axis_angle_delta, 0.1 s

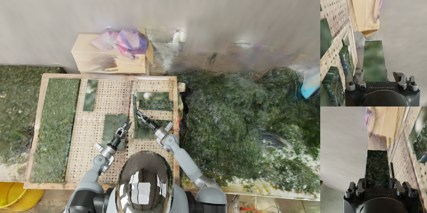R 562 127 243, 62 77 16, 30 -5 -95, 52. L 488 156 230, 82 -50 27, -30 2 95, 71. Camera -104 -26 1269, 57 0 -82, 4 -100 2

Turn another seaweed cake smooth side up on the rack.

right position: -0.2 0.2 0.8; rotation: 0.96 -0.21 0.20 1.3; gripper: 3.6
left position: 0.0 -0.1 -0.2; rotation: -0.76 0.42 -0.50 0.2; gripper: 7.1
